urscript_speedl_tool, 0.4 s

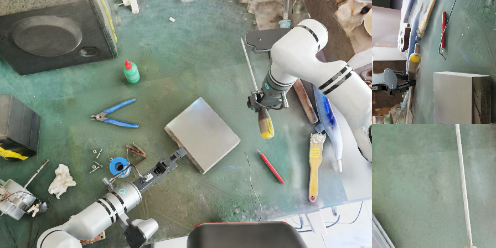R 194 837 290, 0 100 0, 99 0 14, 23. L -25 829 152, 67 45 59, -34 89 -29, 63. Camera 912, 0 96 28, 100 0 0

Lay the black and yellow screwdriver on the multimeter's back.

speedl(in_tool([-0.036, -0.218, -0.038, -0.01, 0.00, 0.44]), a=5) # right
rq_move(255) # right
speedl(in_tool([0.000, 0.000, 0.000, 0.00, 0.00, 0.00]), a=5) # left
rq_move(0) # left
